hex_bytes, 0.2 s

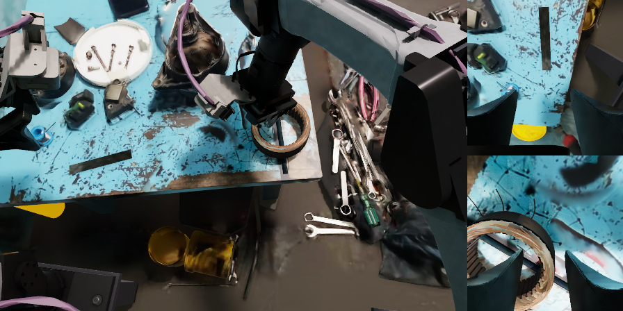R 15 533 287, -32 90 -29, -62 3 78, 45. L -312 403 211, 41 91 8, 22 -1 -98, 57. Camera 562, -6 93 36, 100 6 0

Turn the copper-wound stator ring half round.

86E7FF6A38068048057B4800800800800800800563
